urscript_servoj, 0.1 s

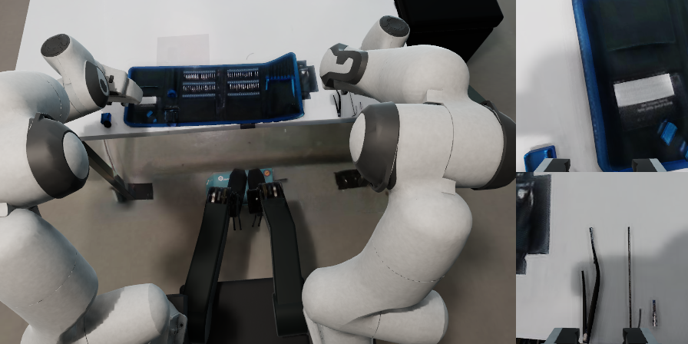R joints -15 23 4 -119 9 145 26, 592 -357 84, 8 10 -99, 1 -99 -10, 26. L joints 13 26 -4 -116 -8 146 72, 615 338 78, 10 -9 -99, -21 -98 7, 38. Camera 2 -49 983, 37 -2 -93, -8 -100 -1
servoj([-0.2638, 0.4048, 0.0730, -2.0745, 0.1602, 2.5350, 0.4476]) # right
rq_move(170) # right
servoj([0.2331, 0.4547, -0.0769, -2.0163, -0.1315, 2.5538, 1.2617]) # left
rq_move(131) # left

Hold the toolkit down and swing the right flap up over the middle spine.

servoj([-0.3268, 0.4264, 0.2411, -2.1083, 0.4038, 2.6962, 0.2796]) # right
rq_move(122) # right
servoj([0.3457, 0.4646, -0.2915, -2.0880, -0.3018, 2.6933, 1.6280]) # left
rq_move(151) # left
